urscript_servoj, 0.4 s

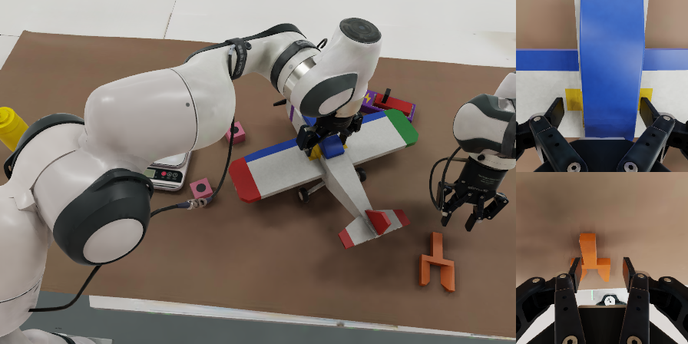R joints 11 -2 -16 -136 2 105 3, 355 -424 66, -48 7 -87, -13 -99 0, 50. L joints -41 36 -14 -74 9 110 -78, 503 -119 103, -2 0 -100, 45 -89 -1, 88. Camera -4 8 856, 49 3 -87, 9 -100 2
servoj([0.1877, -0.0353, -0.2739, -2.3658, 0.0315, 1.8408, 0.0489]) # right
rq_move(109) # right
servoj([-0.7116, 0.6284, -0.2371, -1.2904, 0.1589, 1.9252, -1.3679]) # left
rq_move(0) # left

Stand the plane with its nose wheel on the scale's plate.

rq_move(111) # right
servoj([-0.7236, 0.6484, -0.2299, -1.2649, 0.1682, 1.9201, -1.3789]) # left
rq_move(173) # left
